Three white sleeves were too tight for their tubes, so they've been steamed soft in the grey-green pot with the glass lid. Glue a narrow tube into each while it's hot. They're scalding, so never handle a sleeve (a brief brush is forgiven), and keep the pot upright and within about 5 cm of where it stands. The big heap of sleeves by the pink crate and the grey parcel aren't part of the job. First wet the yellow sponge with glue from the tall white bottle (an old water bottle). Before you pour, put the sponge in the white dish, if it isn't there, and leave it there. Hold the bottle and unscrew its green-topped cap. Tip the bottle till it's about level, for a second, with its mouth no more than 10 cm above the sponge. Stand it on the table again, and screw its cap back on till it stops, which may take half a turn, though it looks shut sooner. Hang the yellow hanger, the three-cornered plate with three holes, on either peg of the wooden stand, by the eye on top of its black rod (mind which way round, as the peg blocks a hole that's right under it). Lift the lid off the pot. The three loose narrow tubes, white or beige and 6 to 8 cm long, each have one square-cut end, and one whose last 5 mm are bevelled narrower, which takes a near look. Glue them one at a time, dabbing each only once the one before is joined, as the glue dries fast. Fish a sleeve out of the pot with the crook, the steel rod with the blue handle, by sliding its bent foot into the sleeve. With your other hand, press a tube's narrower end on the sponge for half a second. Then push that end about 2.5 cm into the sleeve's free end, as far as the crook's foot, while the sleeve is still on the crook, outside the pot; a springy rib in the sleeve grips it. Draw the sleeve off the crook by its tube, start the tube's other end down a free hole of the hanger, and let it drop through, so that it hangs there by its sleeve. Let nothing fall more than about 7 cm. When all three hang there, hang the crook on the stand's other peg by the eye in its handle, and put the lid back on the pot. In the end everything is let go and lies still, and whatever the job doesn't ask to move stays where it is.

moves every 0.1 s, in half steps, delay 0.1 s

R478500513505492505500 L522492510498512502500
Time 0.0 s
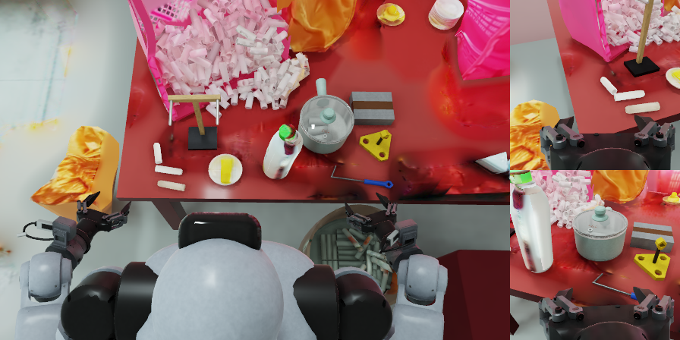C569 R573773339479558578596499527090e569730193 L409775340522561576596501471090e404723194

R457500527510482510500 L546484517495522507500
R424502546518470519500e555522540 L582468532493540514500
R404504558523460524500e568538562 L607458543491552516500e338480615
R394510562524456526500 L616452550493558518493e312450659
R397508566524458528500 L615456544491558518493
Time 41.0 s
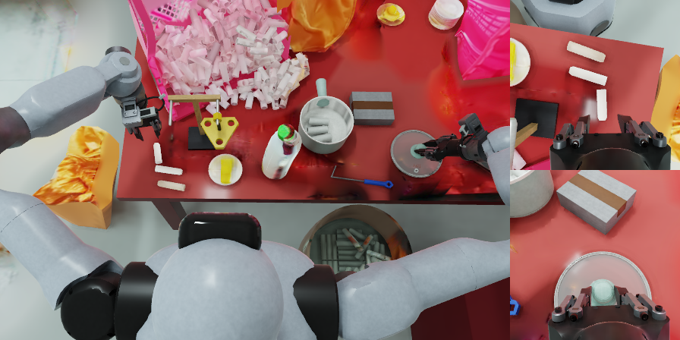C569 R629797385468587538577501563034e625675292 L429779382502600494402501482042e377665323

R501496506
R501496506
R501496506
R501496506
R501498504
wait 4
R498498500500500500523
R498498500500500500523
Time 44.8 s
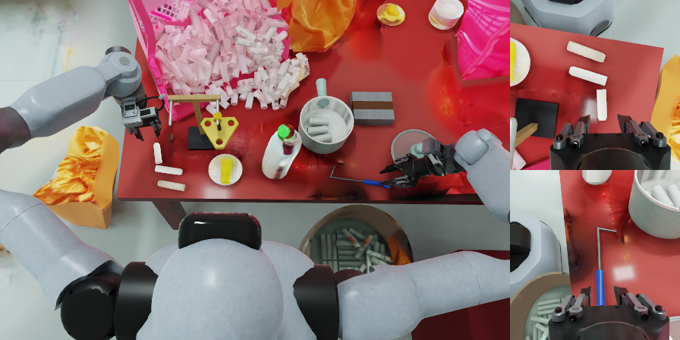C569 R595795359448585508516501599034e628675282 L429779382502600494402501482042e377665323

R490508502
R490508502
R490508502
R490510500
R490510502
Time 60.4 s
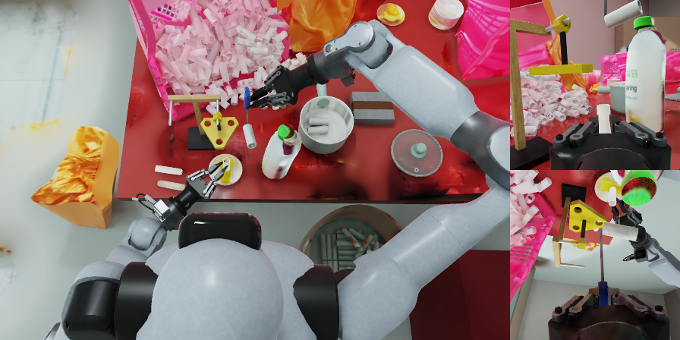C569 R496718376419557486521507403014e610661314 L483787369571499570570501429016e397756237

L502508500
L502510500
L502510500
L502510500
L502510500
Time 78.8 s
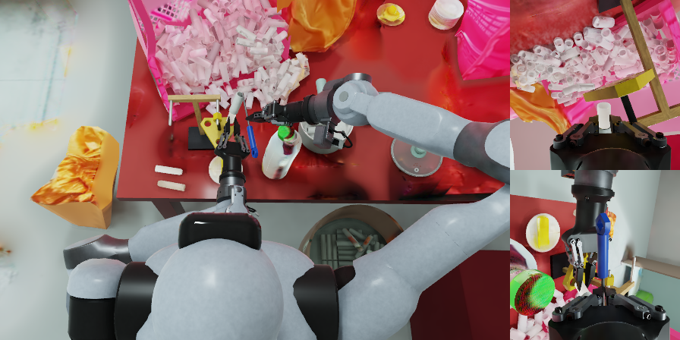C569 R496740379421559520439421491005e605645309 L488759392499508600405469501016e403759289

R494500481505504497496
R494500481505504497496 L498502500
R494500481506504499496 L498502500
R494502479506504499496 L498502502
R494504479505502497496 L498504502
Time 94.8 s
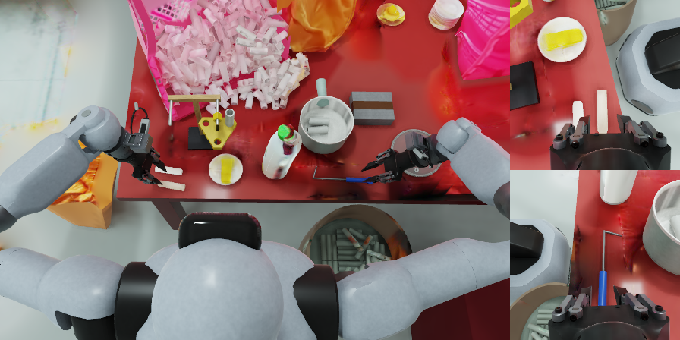C569 R582794360443582499500501600033e625675292 L439788356531595495481501402040e358705290

R490512502501504496500
R480522502502508491500
R463534497501506494500
R456542497499504494500
R466540495
R474532493e497514515
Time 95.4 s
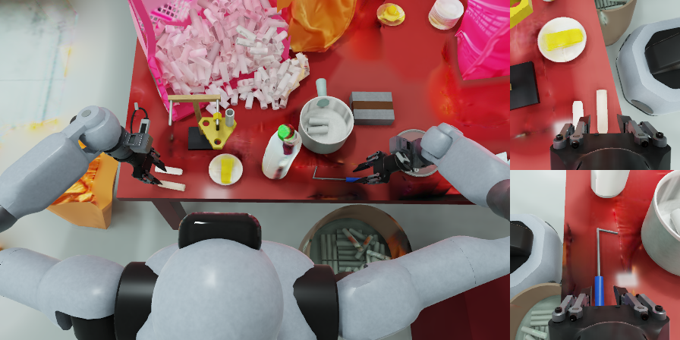C569 R577801362448585503505499600033e624676293 L439788356531595495481501402040e358705290

R489518496500500500466e500512502
R496506499500500500466
R498500500500500500476
R498500500500500500487
R498498500500500500487
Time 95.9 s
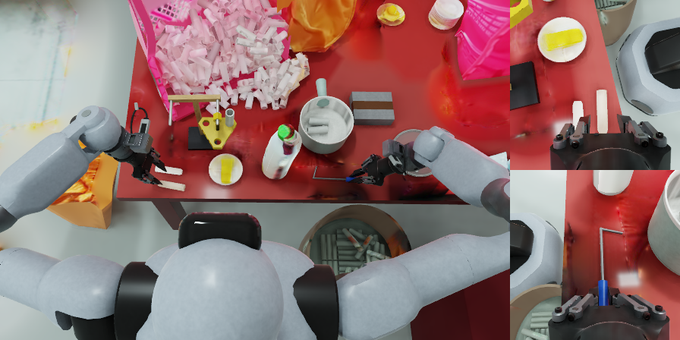C569 R574805361448585503505500600014e624677295 L439788356531595495481501402040e358705290

R498498500500500500487
R500500500
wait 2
R500480500
R500462500
R496430511507492494490
R493410518512482489490
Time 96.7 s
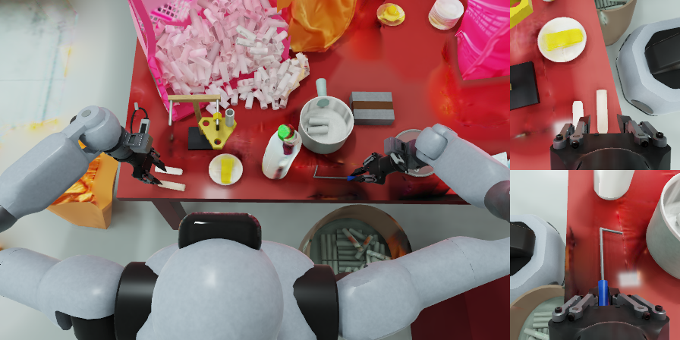C569 R575800361449586502504500600014e624676293 L439788356531595495481501402040e358705290

R483412536520468480490
R481430547525456470490e496482503
R475438548526450468490e493482516
R475440548529452470490
R476442544529452470490
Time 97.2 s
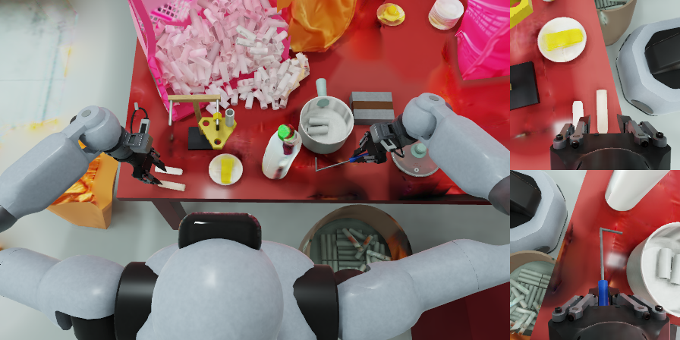C569 R573782370469595506469484594014e624670291 L439788356531595495481501402040e358705290

R477440546526452468490
R476440544526452468490
R477440546526450468490
R478442543526450468490
R479442545526452466490e491486514
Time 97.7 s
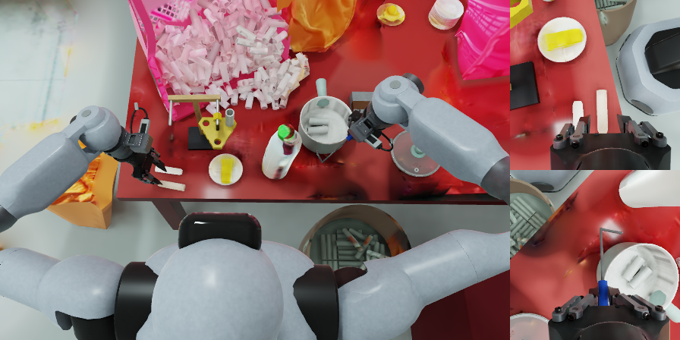C569 R569768382493597521428480566014e620662296 L439788356531595495481501402040e358705290

R478444543526452468490e492492512
R474446542526450468490
R477454537528454466490
R479460535528456466490
R481478528529458463490
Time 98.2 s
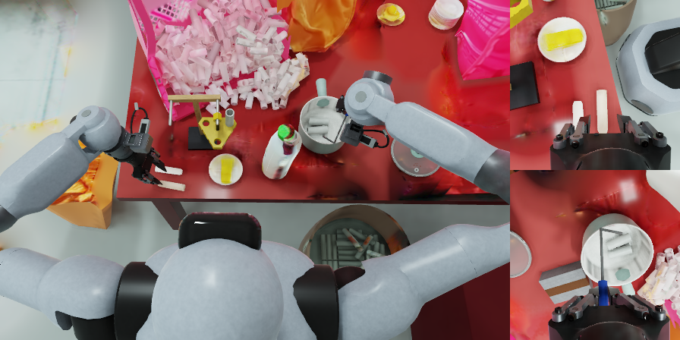C569 R565753394509588546404496526014e618658299 L439788356531595495481501402040e358705290

R483486526533462461490e497510513
R481502516533466461490e496518521
R480512512533468461490
R485518507530472465490
R489522504525476470490
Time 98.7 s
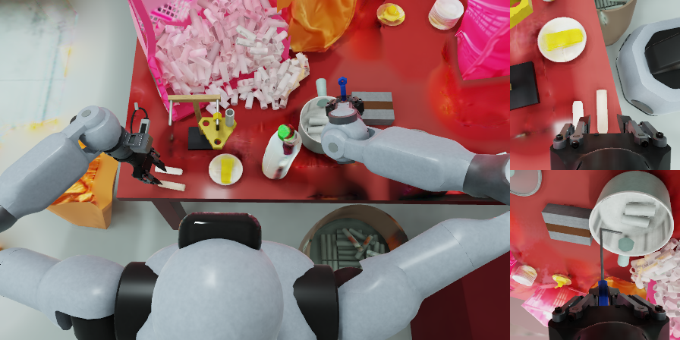C569 R562749403518563576404528499014e616659304 L439788356531595495481501402040e358705290

R494520501516484478490
R496516499509490486490
R498508498505496493490
R500508498
R500504498e504508497
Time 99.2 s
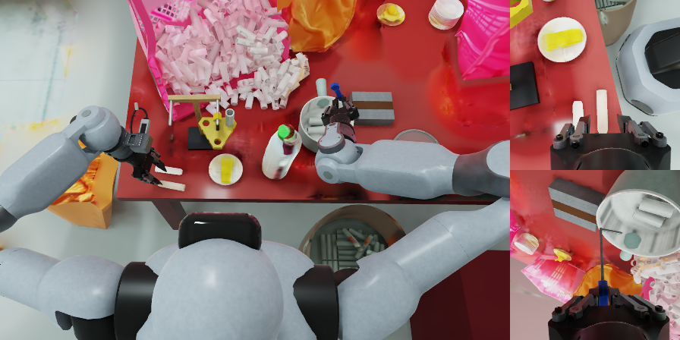C569 R561751404518551584409542494014e613661309 L439788356531595495481501402040e358705290

Re505508495
hold
hold
hold
R500518500 L504512499
R500534500 L510524500
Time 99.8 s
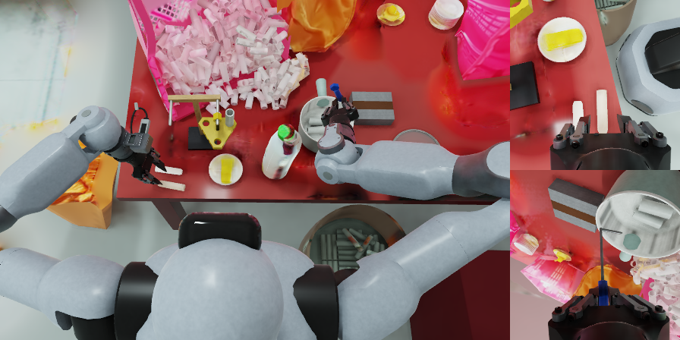C569 R561752404518551584409542494014e613663309 L439788356531595495481501402040e358706291

R502562500 L518544496499500504500
R504578501 L522556496
R506576499 L521558492
R506562499e494540520 L515554493
R504544499e498534513 L511542496
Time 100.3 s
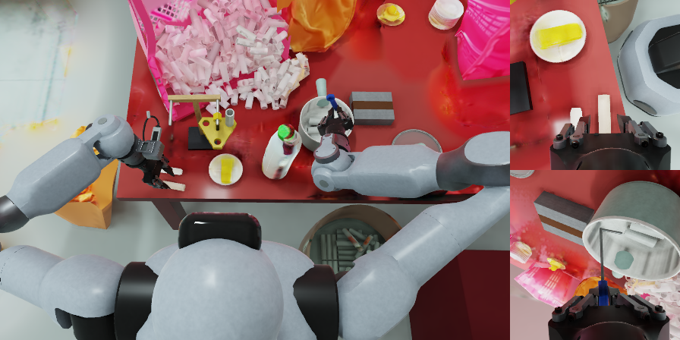C569 R561767404517551584409542493014e610669316 L443798356530595495481501402040e361710293

R502534500 L509534496
R490516500500500508490 L504518497500500502460
R480506500499500515490 L502508498500500502460
R478500500500500518490 L502502500500500502471
R475500499500500518490 L502502500500500500485
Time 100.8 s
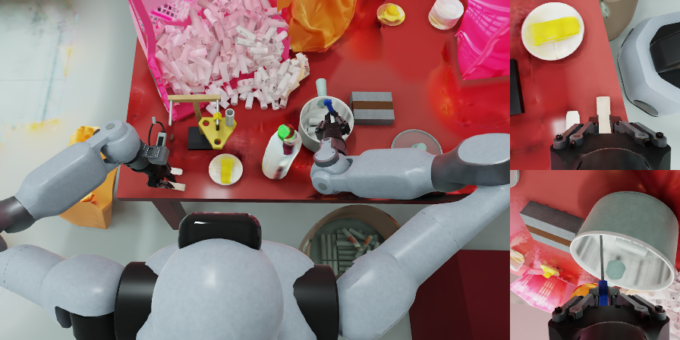C569 R558772404514552584407536493014e610673317 L444804355529596495481501402016e362713294

R481502498499500516490 L502502500500500500485
R483500497499500515490 L500502500500500500485
R493500497497500507490
Le499492506
Le499492506
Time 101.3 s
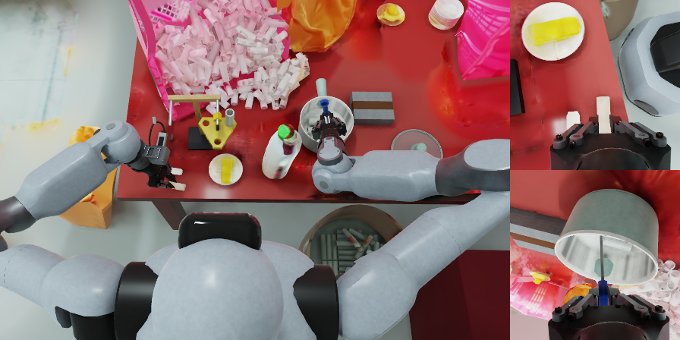C569 R555773403508555583404526493014e612674314 L445804356529596495481501402016e362713294

hold
hold
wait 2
R508488500500500510490 L498480498
R516478501500500520490 L498462498
R527466505500502522490 L527438511507490482490
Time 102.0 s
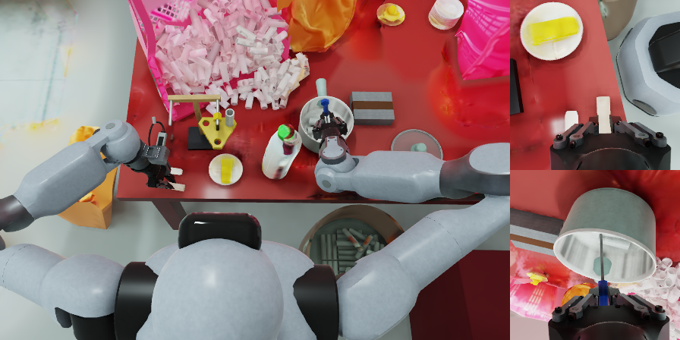C569 R555771403505555583403521492014e615674311 L444802355528596494481500402016e361711294

R527464503499502523490 L551426520511480465490
R525442503500502518490 L562444522515474454490
R523424503501500514490 L570464522518470447490
R515410505502500512490 L569478517515466446490
R517412505500500512490 L566480515515466446490
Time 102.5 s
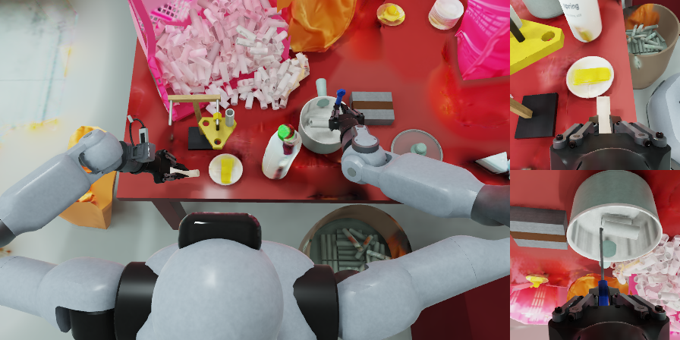C569 R561758403496557582400505492014e624673291 L458789361560578515505515401016e357707283

R488416502504488509490e522522430 L564480513515468446490
R467422501509478506490e516528440 L562484512514468446490
R438448494513466502490 L555488511513468444490e512554469
R421466492516460497490 L553494510513468444490e524578469
R414478487513458495490 L548496513513466444490
